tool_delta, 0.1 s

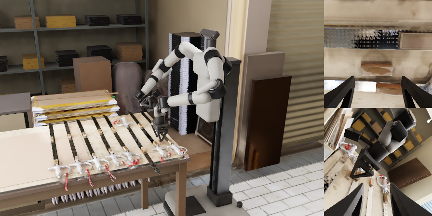R -65 668 1841, 34 0 -94, -61 -76 -22, 34. L -14 785 1659, -1 100 -1, 37 0 -93, 60. Camera 819, 0 34 94, 100 0 0

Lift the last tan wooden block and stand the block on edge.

R500500500500500500501 L502498504500501502501
